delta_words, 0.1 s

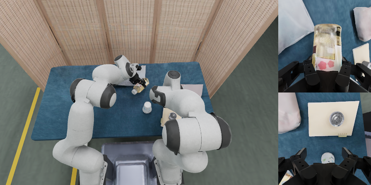R 200 1053 564, 1 100 3, -21 3 -98, 85. L 32 1133 745, 50 85 -14, 76 -51 -40, 55. Camera 1225, 1 86 52, 100 -1 0

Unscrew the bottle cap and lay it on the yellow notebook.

R left 26 up 16 away 23 tipnear 1 cw 11 open 1 L left 12 up 20 near 7 tipnear 11 ccw 11 tipright 2 close 15
